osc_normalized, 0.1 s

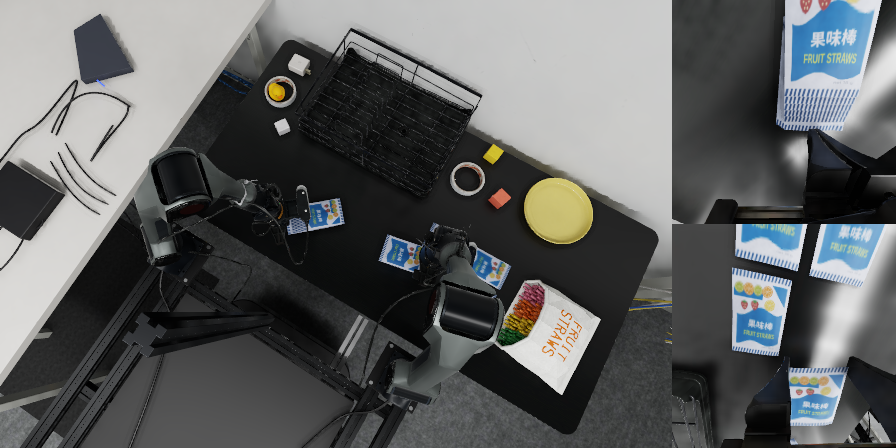R 270 -240 53, -4 -1 -100, -99 -16 4, 72. L 191 139 18, 5 -6 -100, -79 -61 0, 0. Camera 54 -104 1081, 18 11 -98, 48 -88 0

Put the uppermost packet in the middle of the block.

[-0.013, -0.090, -0.003, 0.001, 0.003, -0.045, -0.31, 0.000, 0.000, 0.000, 0.000, 0.000, 0.000, 1.00]
